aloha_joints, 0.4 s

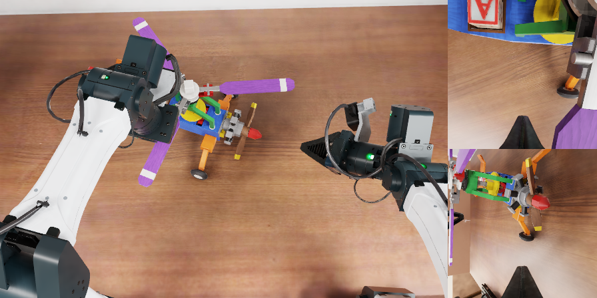R joints -5 75 42 -23 -52 26, 301 -140 173, 42 76 -49, 0 -54 -84, 0. L joints -17 98 85 -64 0 0, 349 144 172, 22 -7 -97, -28 -96 0, 0. Camera 24 20 904, 36 0 -93, -3 -100 -1
[-0.293, 1.704, 1.481, -1.113, -0.004, -0.001, 0.00, -0.090, 1.300, 0.737, -0.393, -0.914, 0.458, 0.00]

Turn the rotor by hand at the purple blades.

[-0.350, 1.666, 1.600, -1.238, -0.006, 0.000, 0.00, -0.090, 1.300, 0.737, -0.393, -0.914, 0.458, 0.00]
